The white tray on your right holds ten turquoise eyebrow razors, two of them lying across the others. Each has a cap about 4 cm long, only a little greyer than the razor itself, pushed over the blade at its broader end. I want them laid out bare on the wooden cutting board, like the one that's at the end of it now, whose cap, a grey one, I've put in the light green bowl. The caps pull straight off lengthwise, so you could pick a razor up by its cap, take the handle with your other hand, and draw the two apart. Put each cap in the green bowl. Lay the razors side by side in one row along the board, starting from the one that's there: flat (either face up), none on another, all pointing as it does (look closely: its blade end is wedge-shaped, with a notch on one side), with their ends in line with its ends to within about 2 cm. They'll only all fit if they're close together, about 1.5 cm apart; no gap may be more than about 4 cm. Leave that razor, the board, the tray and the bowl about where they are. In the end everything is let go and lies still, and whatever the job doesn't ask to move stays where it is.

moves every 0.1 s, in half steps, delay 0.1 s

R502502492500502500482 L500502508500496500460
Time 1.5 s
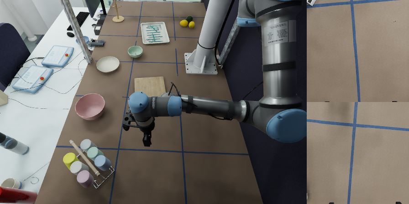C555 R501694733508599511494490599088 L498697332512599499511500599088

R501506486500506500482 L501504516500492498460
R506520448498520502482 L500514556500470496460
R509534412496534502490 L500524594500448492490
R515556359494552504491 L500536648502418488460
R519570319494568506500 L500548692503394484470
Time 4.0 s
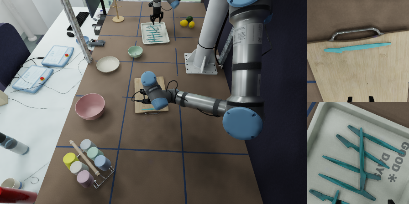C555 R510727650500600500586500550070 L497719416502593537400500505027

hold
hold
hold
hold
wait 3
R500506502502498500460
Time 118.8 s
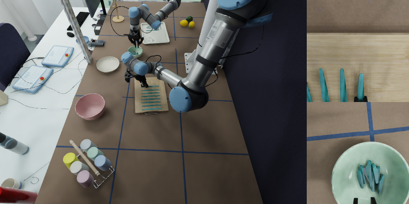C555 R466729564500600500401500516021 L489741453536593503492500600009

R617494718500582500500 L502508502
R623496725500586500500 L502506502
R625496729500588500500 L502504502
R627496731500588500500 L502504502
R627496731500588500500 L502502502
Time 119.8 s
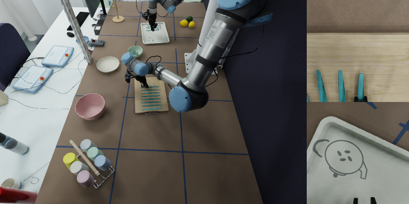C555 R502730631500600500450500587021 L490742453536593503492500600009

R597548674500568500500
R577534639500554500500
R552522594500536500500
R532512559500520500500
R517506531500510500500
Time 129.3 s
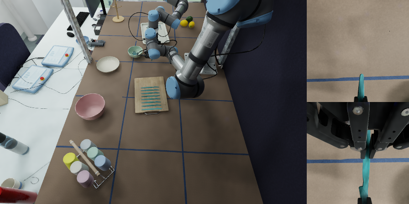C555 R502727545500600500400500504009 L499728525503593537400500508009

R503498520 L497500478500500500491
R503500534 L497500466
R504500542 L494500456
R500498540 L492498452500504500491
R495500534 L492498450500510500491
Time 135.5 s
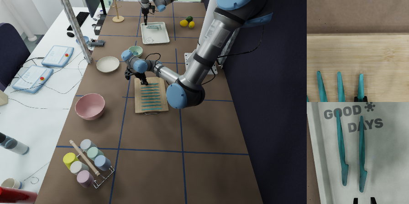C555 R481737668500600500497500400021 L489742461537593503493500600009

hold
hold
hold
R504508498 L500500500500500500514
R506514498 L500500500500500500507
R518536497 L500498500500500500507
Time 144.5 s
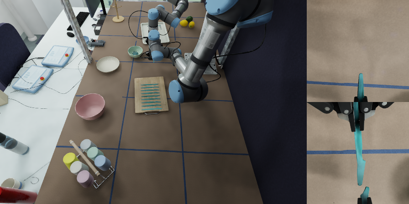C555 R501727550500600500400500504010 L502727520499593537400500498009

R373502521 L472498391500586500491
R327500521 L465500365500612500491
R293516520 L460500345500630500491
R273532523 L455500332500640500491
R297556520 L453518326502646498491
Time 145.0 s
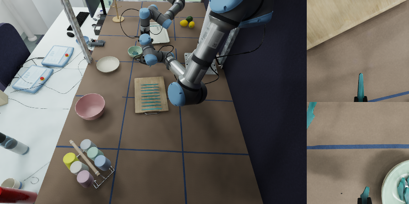C555 R482728554500600500400500504010 L498727504515593533409500542009

R325574519 L451536320502652498491
R376564513 L451544320502650498491
R420548509 L451550322502650496491
R454528506 L458540346502632496491
R476514501 L465530367502612496491
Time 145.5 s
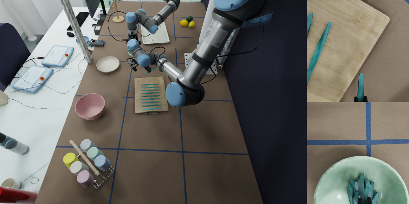C555 R458737556500600500400500504010 L492731482531594517452500588009

R488506500 L474520399502584496491
R494502498 L481510431502556496491
L488504460500532498491
L493500480500516498491
L496500490500508500491
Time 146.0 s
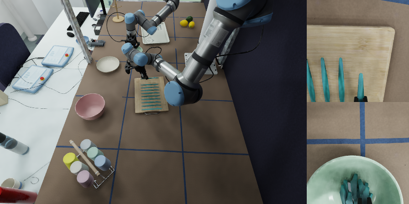C555 R456739556500600500400500504010 L489735469537593504490500600009

L496500494
L496500496
hold
hold
hold
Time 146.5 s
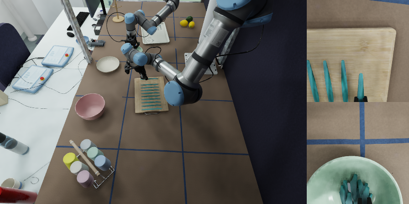C555 R456738556500600500400500504010 L488735468537593503493500600009

hold
hold
hold
hold
R500504502500502500514
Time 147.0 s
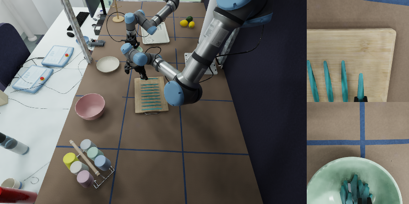C555 R456738556500600500400500504010 L488735468537593503493500600009

R500504502500502500512 L502502502
R500500502500500500512 L502510500
R500498500500500500512 L502518500
R500472502500500500510 L502528500
R500446502 L502536500
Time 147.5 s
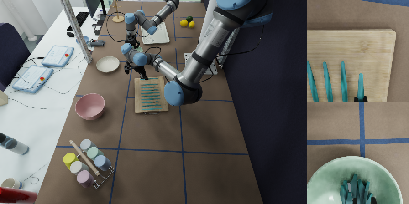C555 R456738556500600500400500504022 L488735468537593503492500600009

R505434524500490500500 L502538500
R510432546500482500500 L502536502
R522450599500460500500 L502528502
R534466645500442500500 L502522502
R545480688500424500500 L502516502
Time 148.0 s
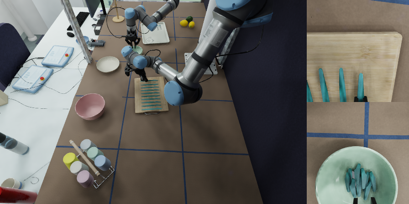C555 R458731562500600500400500497022 L488740468537593503492500600009

R553488720500410500500 L502512502
R557492738500402500500 L502508502
R562494748500398500500 L502506502
R562494752500398500500 L502504500
R564494754500396500500
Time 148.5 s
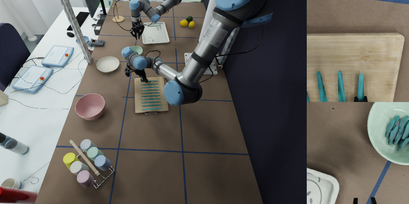C555 R465729595500600500412501453022 L488742468537593503492500600009

R564494754500396500500
R564494754498396500500
R564502754498396500500
R564510754498396500500
R564534750498398500500
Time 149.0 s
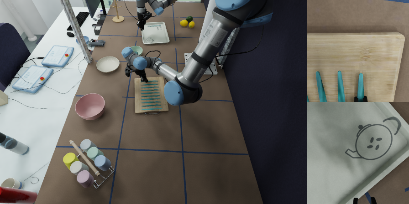C555 R475729633500600500449501414022 L488742468537593503493500600009

R562556746500398500500
R554554714500412500500
R547544684500424500500
R533528631500448500500
R521514585500466500500
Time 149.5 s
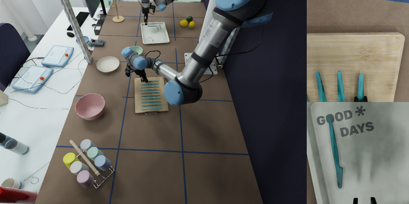C555 R483736668500600500495500400022 L488742468537593503493500600009

R512506550500480500500
R505502526500490500500
R502502512
R500500506
hold
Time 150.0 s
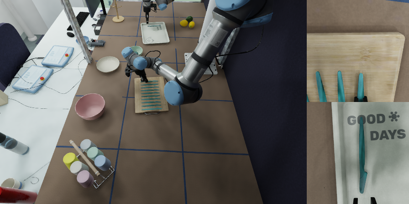C555 R485737676500600500507500400022 L488742468537593503493500600009

hold
hold
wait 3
R502508498 L500498500500500500514
R506514498 L500498500500500500507
R516536499 L500498500500498500507
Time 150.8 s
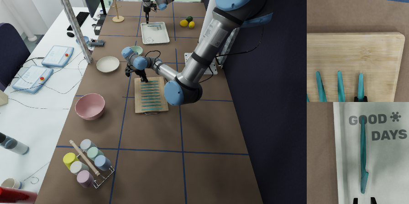C555 R485737676500600500507500400022 L488742468537593503493500600009

R526556499 L500498500500500500507
R526558501 L500480500
R524554501 L500460500
R516540501 L500434500
R512528502 L500414500
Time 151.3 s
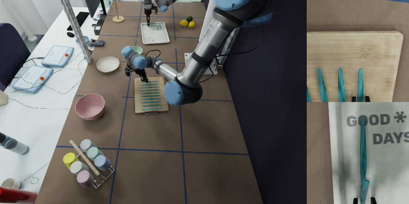C555 R488744676500600500507500400022 L489740468537593503493500600016

R506516500 L500420500
R504510500 L500434500
R504506500 L500456500
R502504500 L500474500
L500486500
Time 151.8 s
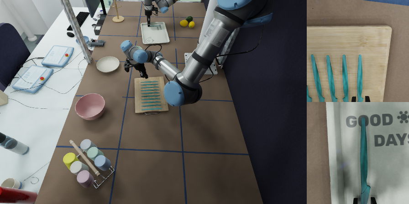C555 R489746676500600500507500400022 L489730468537593503493500600016

L500494500
hold
hold
hold
hold
R500500500500500500478 L498502500500500500511
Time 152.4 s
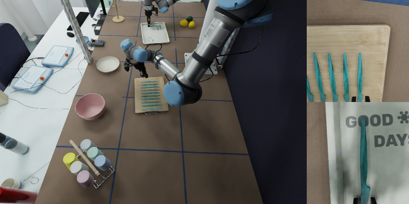C555 R489746676500600500507500400022 L489728468537593503493500600016

R500498500500498500478 L498502500500500500511
R500500500500498500478 L498502500500498500511
L500500500500500500511
R500488500500498500487
R500478500500500500490
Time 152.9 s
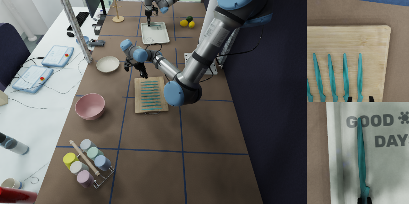C555 R489747676500600500508500400010 L488728468537593503493500600027

R500438498500500500490 L500488502
R498402498500502500490 L500474502500498500500
R501386474498510500490 L505448518500486500500
R504380452498518500490 L509426536500472500500
R510408400498538500490 L519434573500442500500
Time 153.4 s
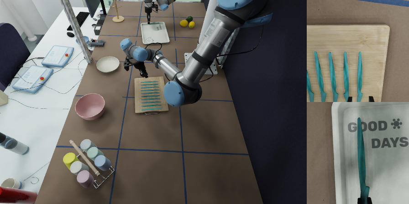C555 R489737675500600500507500400010 L489726468537593503491500600027

R514436353500554500490 L526448607500414500500
R518462307500572500490 L533466639500388500500
R521480271500582502490 L540482655500376500500
R517488315500566502490 L537492631502396498500
R520494305500570502490 L540496643502386498500
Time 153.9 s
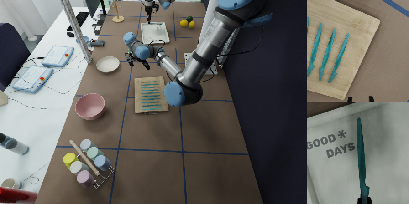C555 R491728654500600500478500402010 L491718483531593518450500587027

R522496295500574500490 L542498654502376498500
R523498273500582500490 L544498664502368498500
R524498253500590500490 L545498672502360498500
R526498241500594500490 L542498660504372500500
R528496237500596500490 L538496647504384500500
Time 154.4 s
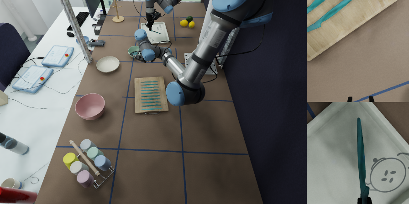C555 R494728622500600501441501419010 L497719504516594532410500543027

R528496233500596500490 L528496609504414500500
R528498233500596500490 L521494573504444500500
R528498235500598500490 L514496541502468500500
R528498233500598500490 L509496524502484500500
R528498247500592502490 L507498514502492500500
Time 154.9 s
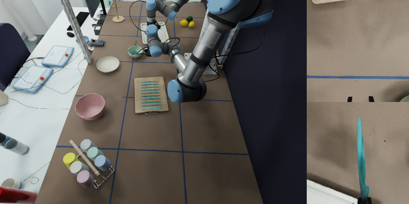C555 R498727582501600500409501458010 L500718519501593537400500502027

R527498261500588502490 L504498508
R523498309500570500490 L504498506
R516498353500554500490 L504500504
R512498403498534500490 L504500502
R508498442498520500490
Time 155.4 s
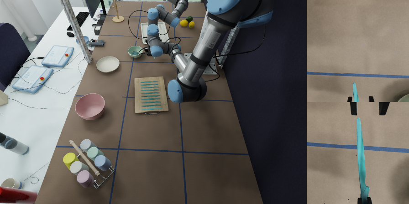C555 R501727550500600501400500498010 L501718520500593537400500500027

R505498468500510500490
R501498482
R500498490
R500500494
hold
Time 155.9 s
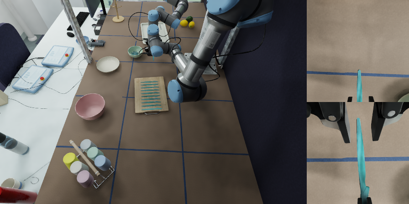C555 R502727545500600500400500504010 L501718521500593538400500500027

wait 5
L498504502
L500506504
L500522512
L501536520
L501548528
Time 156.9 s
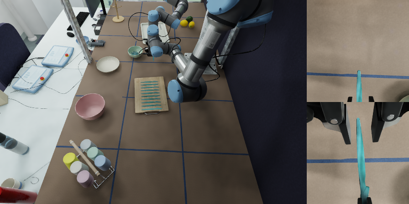C555 R502727545500600501400500504010 L501719521500593537400500500027

L503556532
L503548528500498500500
L503538524
L503526516
L500514512
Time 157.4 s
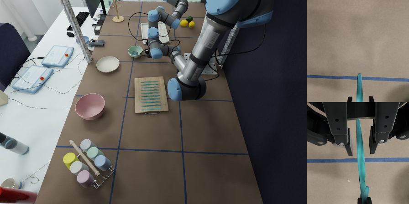C555 R502727545500600501400500504010 L501726524500593537400500499027

L500508508
L500504506
L500502504
hold
hold
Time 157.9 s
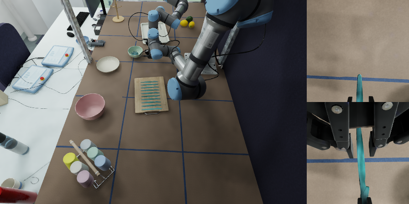C555 R502727545500600500400500504010 L501728525500593537400500499027

L502500502500498500473
L502500502500498500473
L500500500500498500473
hold
R500500502 L500498498500500500488
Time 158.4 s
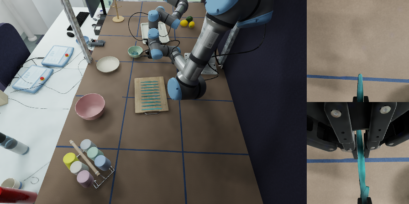C555 R502727545500600500400500504010 L501728525499593537400500498010

L500498498500500500491
R500498512 L500498488500500500491
R501500520 L501498478500500500491
R499500534 L501500466
R498500544 L498502456
R494500540 L496500454500504500491
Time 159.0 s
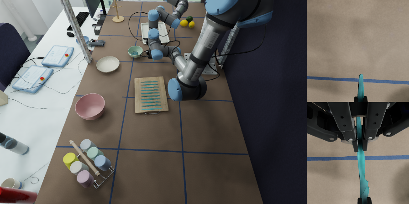C555 R502727547500600500400500504010 L502728523499593537400500498009

R491500536 L494500454500508500491
R459500528 L488500442500532500491
R429500523 L481500431500554500491
R375502523 L472500405500586500491
R329506523 L463502383500612500491
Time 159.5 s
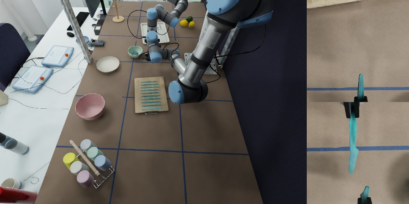C555 R498727552500600501400500504010 L501727516503593537400500509009

R305532522 L459502364500630500491
R297558522 L454502354500640500491
R333566519 L452520348500646498491
R370566515 L450536346502652498491
R416548509 L450542348502650498491
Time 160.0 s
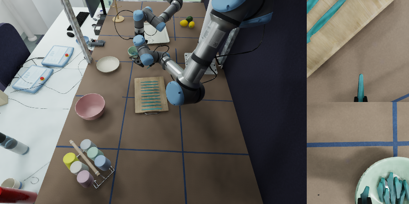C555 R471733555500600501400500504010 L495728498523593527424500565009

R450530506 L450546348502648496491
R472516501 L457538370502628496491
R486508501 L464528389502608496491
R492502498 L475518417502580496491
R496500498 L482510445500552496491
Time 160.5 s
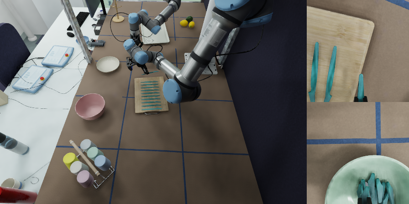C555 R464738556501600501400500504010 L490734480535593509475500597009

L489504466500528498491
L493502482500514500491
L496500490500506500491
L496500494
L496500496
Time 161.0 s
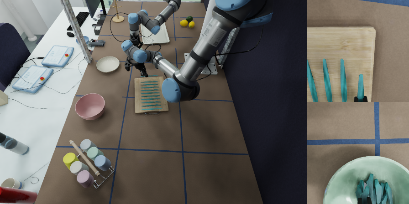C555 R463738556500600500400500504010 L488735475537593503492500600009

hold
hold
hold
hold
hold
hold
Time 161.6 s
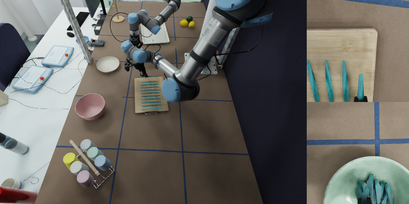C555 R463738556500600500400500504010 L488735475537593503492500600009

hold
hold
hold
hold
R500502502500500500514
R500502502500500500512 L502502500
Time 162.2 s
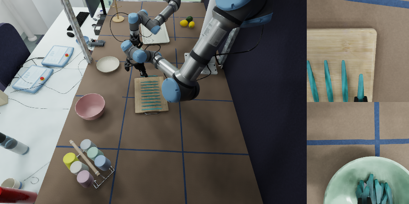C555 R463738556500600500400500504010 L488735475537593503492500600009

R500500502500500500512 L502510500
R500498500500500500512 L502518500
R500472500500500500510 L502530500
R500444500 L502538500
R507402514 L502538500
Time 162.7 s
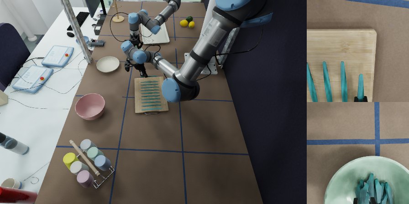C555 R463737556500600500400500504021 L488736475537593503492500600009

R513368526 L500536500
R537370569 L500528500
R558380608 L502524500
R580416647 L502516500
R595446676 L502512500
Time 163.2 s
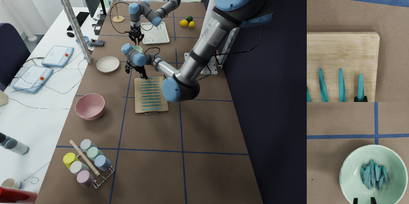C555 R467721563500600501400500504022 L488741475537593503492500600009

R591470665 L502508500
R582482647 L502506500
R558490604
R539494569
R522496539
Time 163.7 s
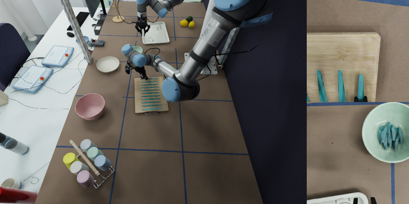C555 R479716586500600501400500504022 L488742475537593503492500600009

R511498520
R504498508
hold
hold
hold
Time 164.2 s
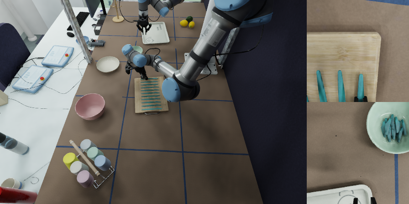C555 R481716589500600501400500504022 L488742475537593503492500600009

L498498500500500500514
L498498500500500500507
L498498500500500500507
L500498500500500500507
L500500498
